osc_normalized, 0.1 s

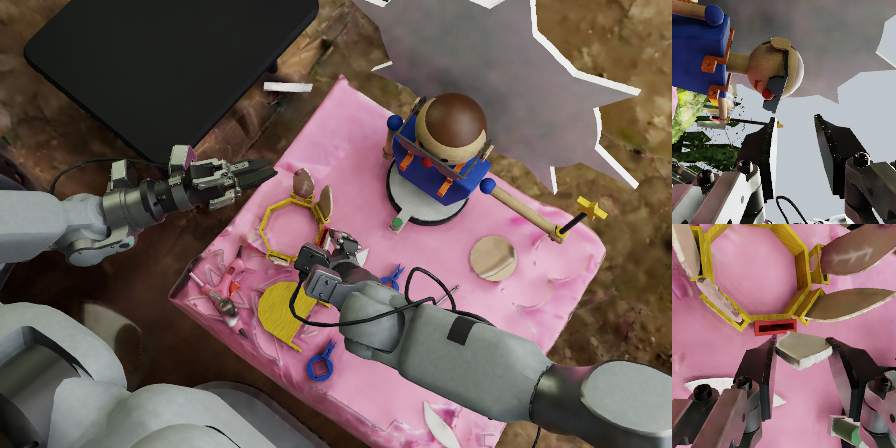R 369 189 103, 33 51 -80, 85 20 48, 35. L 366 304 274, 80 -59 11, 7 27 96, 24. Camera 158 -1 1275, 20 16 -97, 64 -77 0

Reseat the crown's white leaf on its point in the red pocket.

[-0.002, -0.001, -0.007, 0.000, 0.000, 0.000, 1.00, 0.000, 0.000, 0.000, 0.000, 0.000, 0.000, 0.54]
